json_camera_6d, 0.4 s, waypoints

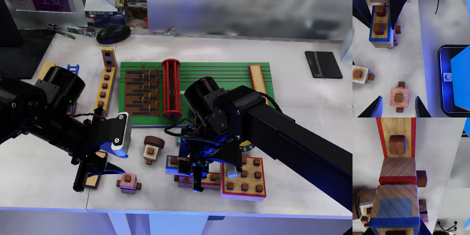R 10 100 671, -41 50 76, -7 82 -57, 31. L -110 90 608, 63 49 60, -7 81 -58, 30. Camera 701, 4 -57 -82
{"right": {"position": [0.010, 0.100, 0.671], "rotation": [0.909, 0.290, 0.299, -0.071, 0.816, -0.574], "gripper": 0.031}, "left": {"position": [-0.110, 0.090, 0.608], "rotation": [0.770, -0.325, -0.549, -0.075, 0.808, -0.584], "gripper": 0.030}}

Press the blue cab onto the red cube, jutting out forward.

{"right": {"position": [0.012, 0.105, 0.676], "rotation": [0.912, 0.289, 0.290, -0.070, 0.808, -0.585], "gripper": 0.000}, "left": {"position": [-0.110, 0.090, 0.608], "rotation": [0.770, -0.325, -0.549, -0.075, 0.809, -0.583], "gripper": 0.031}}
